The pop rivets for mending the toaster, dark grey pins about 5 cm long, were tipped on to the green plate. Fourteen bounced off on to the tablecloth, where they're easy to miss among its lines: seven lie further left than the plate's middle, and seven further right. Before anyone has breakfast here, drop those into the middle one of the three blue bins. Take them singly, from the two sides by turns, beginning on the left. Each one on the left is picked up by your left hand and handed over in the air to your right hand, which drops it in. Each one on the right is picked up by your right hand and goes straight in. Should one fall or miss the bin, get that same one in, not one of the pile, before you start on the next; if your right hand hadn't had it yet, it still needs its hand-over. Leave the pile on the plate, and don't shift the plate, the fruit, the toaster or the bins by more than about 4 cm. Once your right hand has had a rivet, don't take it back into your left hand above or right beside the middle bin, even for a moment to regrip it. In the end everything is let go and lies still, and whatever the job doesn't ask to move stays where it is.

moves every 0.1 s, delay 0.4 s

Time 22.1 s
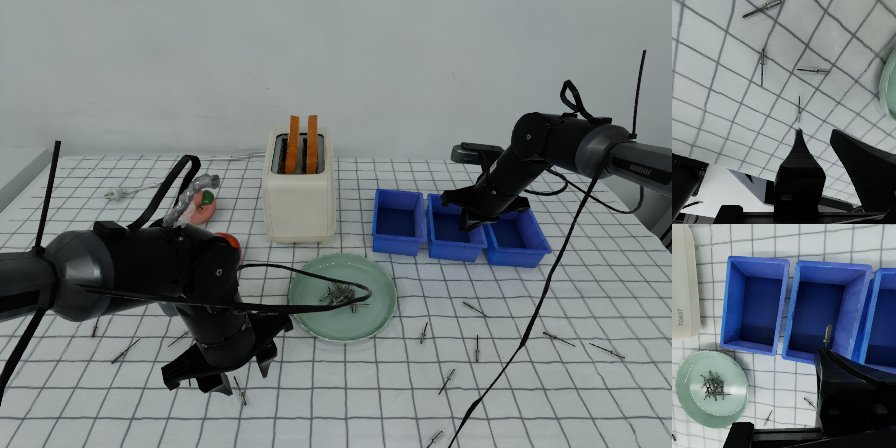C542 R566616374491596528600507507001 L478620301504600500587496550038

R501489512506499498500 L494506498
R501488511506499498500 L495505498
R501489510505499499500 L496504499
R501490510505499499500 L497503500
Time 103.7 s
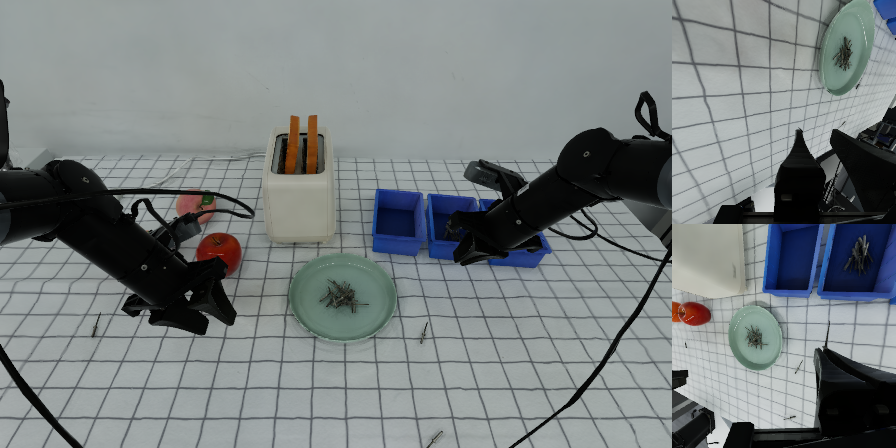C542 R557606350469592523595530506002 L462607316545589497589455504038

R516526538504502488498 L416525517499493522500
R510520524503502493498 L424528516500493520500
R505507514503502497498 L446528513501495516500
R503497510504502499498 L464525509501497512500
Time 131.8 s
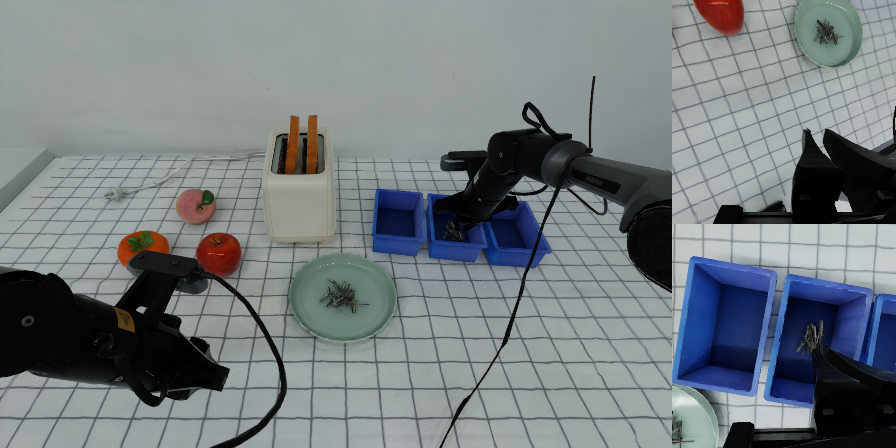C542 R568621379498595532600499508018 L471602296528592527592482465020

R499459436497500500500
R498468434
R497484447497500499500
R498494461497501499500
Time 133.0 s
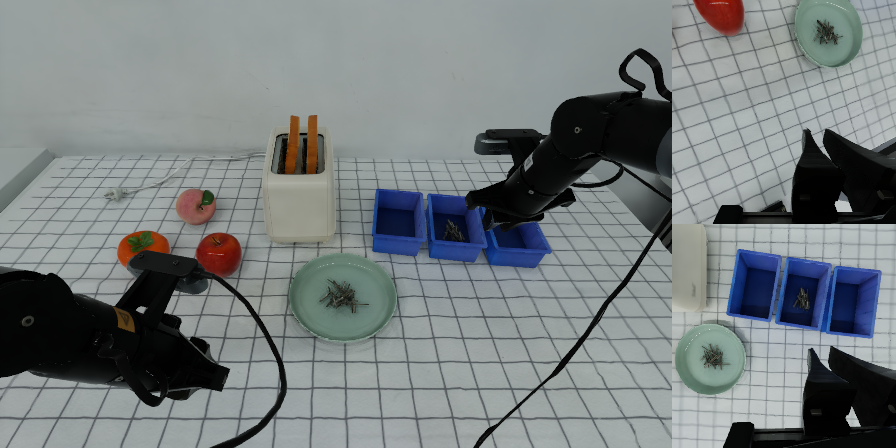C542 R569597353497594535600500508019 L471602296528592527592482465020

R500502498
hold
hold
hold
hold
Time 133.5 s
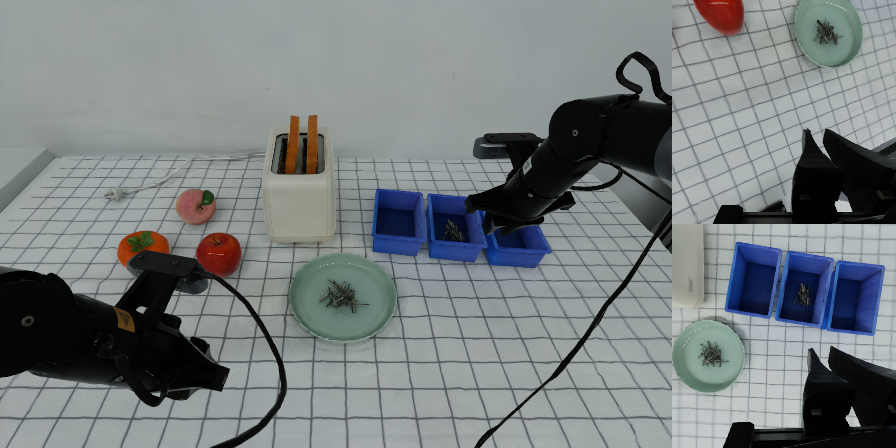C542 R569598352498594533600500508019 L471602296528592527592482465020

hold
hold
hold
hold
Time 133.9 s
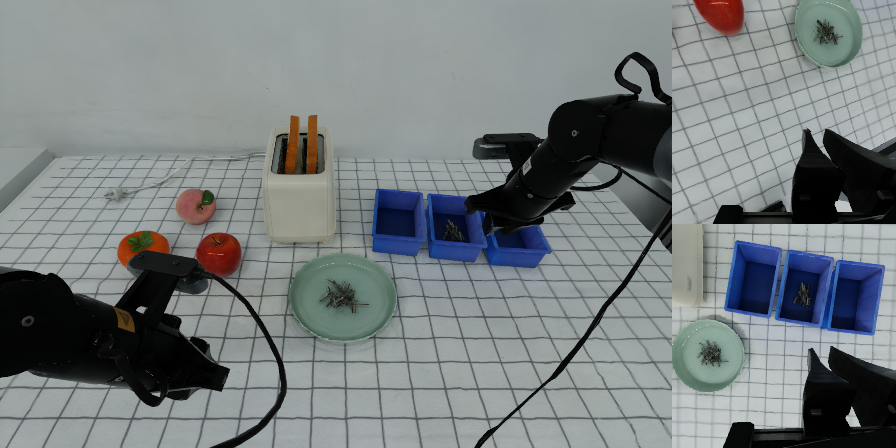C542 R569598352498594533600499508019 L471602296528592527592482465020

hold
hold
hold
hold
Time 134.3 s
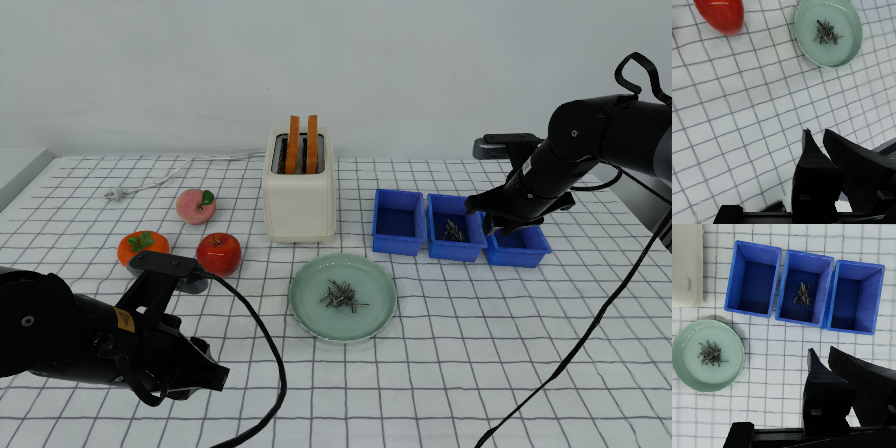C542 R569598352498594533600500508019 L471602296528592527592482465020

hold
hold
hold
hold
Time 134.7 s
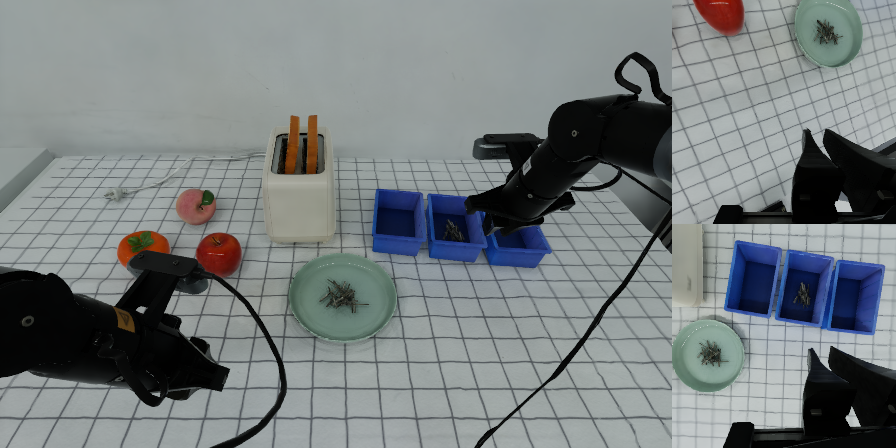C542 R569598352498594533600500508019 L471602296528592527592482465020

done
